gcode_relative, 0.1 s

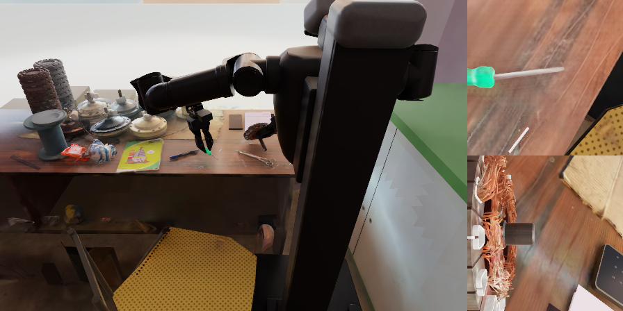R 395 164 59, 28 64 -72, 60 -70 -38, 15. L 299 399 44, -10 -23 -97, -55 83 -14, 14. Camera -826 238 800, 82 3 -57, 4 -100 0

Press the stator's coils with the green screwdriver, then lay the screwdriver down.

T1 G91 G1 X2.5 Y5.4 Z0.9 A0.0 B-0.3 C0.0 S0.0
T2 G91 G1 X0.4 Y-0.5 Z-1.4 A0.0 B0.0 C0.0 S0.0
